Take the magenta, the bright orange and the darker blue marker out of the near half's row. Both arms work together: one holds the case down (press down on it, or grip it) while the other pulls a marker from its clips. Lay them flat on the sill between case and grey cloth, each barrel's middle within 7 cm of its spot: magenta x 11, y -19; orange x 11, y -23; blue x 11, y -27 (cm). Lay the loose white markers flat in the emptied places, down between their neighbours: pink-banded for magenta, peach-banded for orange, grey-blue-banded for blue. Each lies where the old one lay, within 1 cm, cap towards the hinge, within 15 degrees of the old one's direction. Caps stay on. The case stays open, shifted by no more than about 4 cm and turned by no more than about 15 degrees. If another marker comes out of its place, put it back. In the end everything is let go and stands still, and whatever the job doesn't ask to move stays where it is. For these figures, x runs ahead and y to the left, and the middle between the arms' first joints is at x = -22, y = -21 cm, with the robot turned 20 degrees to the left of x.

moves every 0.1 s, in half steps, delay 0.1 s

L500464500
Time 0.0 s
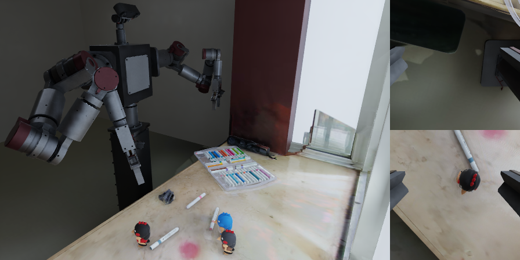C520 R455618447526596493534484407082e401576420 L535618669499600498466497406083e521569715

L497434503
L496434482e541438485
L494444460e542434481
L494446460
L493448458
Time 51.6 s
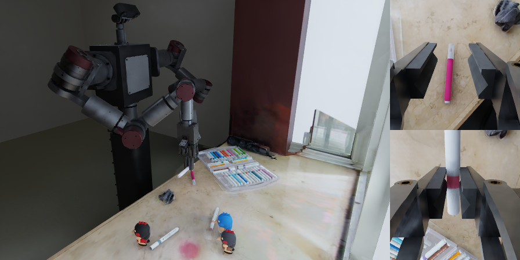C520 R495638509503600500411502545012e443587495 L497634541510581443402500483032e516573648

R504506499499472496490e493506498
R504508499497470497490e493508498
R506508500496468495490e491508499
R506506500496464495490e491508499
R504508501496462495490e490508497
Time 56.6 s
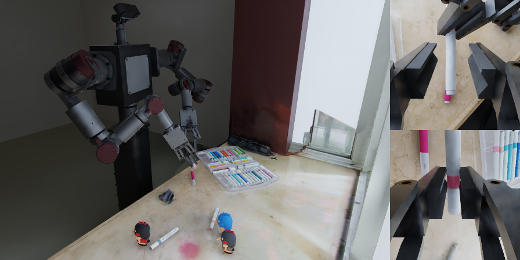C520 R500644530549587509585450516012e416604490 L497634541510581443402500482032e516573648

hold
R499474496
R497450492
R499454496
R499468498
R500484500
R500496500e509498490
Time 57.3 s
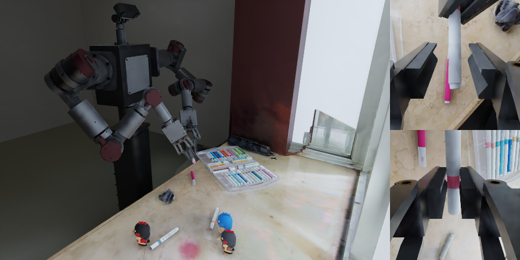C520 R499636528549587508585450516012e420603491 L497634541510581443402500482032e516573648

R500500500e505500490
hold
hold
hold
L500500500500500500468
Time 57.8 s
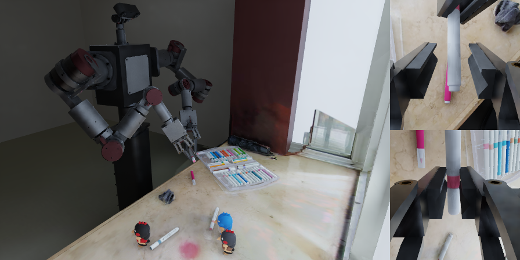C520 R499635528549587509585450516012e421602490 L497634541510581443402500482032e516573648

L500500500500500500468
L500500500500500500482
L500500500500500500488
L500500500500500500488
L500500500500500500488
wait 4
R500500500500500500518
R500500500500500500518
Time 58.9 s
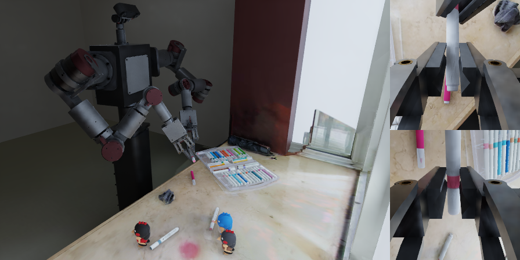C520 R499635528549587509585450516014e421602490 L497634541510581443402499483013e516573648

R500500500500500500514
hold
hold
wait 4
R480464497
R461430493
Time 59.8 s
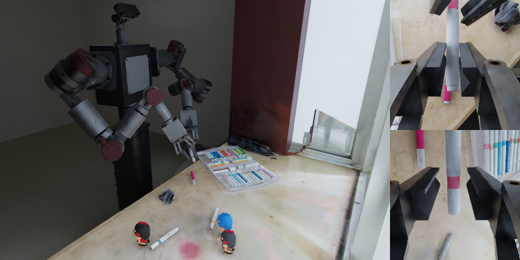C520 R498634528549587508585450516027e422602491 L497634541510581443402499483013e516573648

R464428496502500499472
R469438496502500499472
R485466499500500500484
R499490503
hold
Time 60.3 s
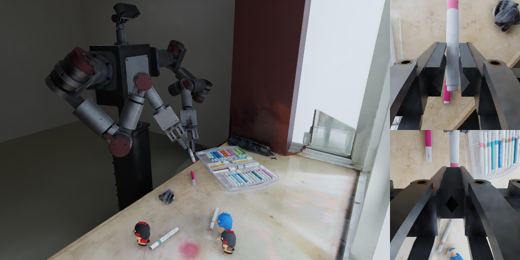C520 R491621526549587508585450516000e428598494 L497634541510581443402499483013e516573648

Re503500490
Re503500490
hold
hold
hold
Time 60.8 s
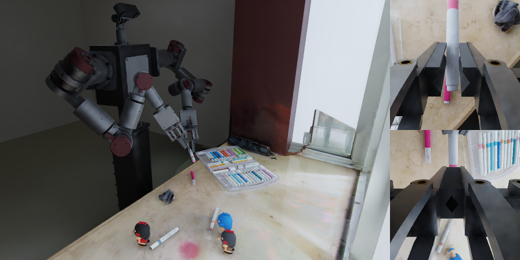C520 R491620527549587509585450516000e429598494 L497634541510581443402499483013e516573649

L509506507e505502507
L535522528503498503490e513508531
L567542557506494506490e524514562
L595558587510492509490e528518592
L616566616510490509490e530518619
L626566640508486510490e524510640
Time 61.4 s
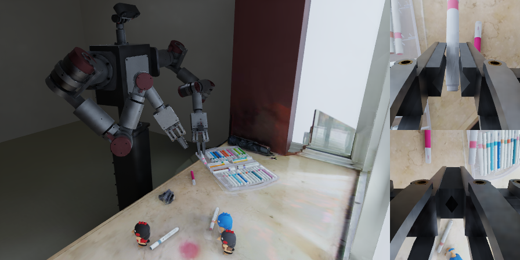C520 R491620527549587509585450516000e429598493 L513642554508584447402497480013e521575663

L631562659508486506490e517500649
L632552674507484502490e505488651
L621538673506486500490e496478644
L606524666507488495490e488468627
L587510643506490494490e484466605
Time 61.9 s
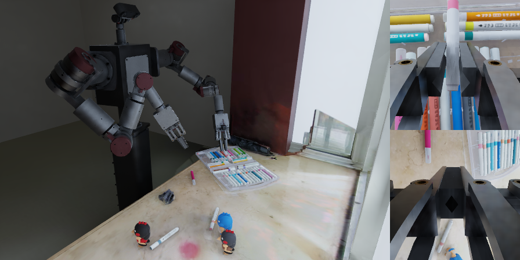C520 R491620527549587509585450516000e429598493 L545655595512587453405496470013e524573699

L565502611504492494490e485470577
L539500569503494497490e491478546
L514502529e496490518
L502500506
hold
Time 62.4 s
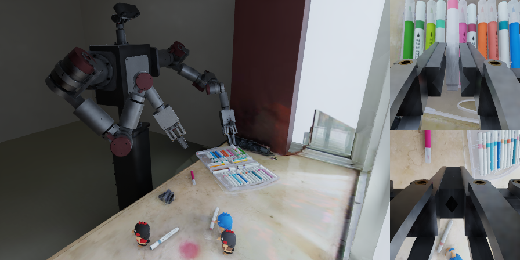C520 R491620527549587509585450516000e429598493 L557655615517588456406501466013e521568714

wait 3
L504512499
L508522499
L506526500498502501490
L502518499
L500518500
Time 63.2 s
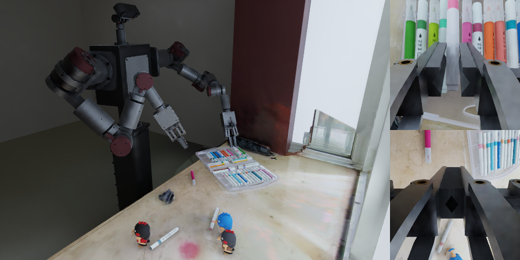C520 R491620527549587509585450516000e429598493 L559658614517588455406501466013e521569713

L500524500
L498522501
L497520499
L499510498
hold
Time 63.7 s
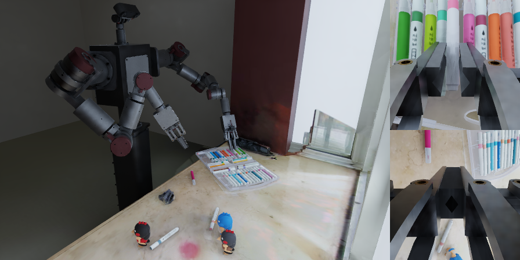C520 R491620527549587509585450516000e429598493 L558664614517588455406500466013e520571712

hold
hold
L500502500500500500514
L500500500500500500511
L500500500500500500507
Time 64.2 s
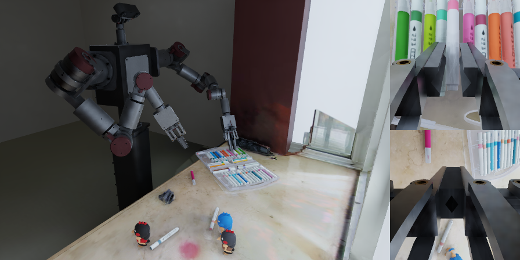C520 R491620527549587509585450516000e429598493 L558664614517588455406500466018e520571712

hold
hold
hold
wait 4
L500472500
L500444500
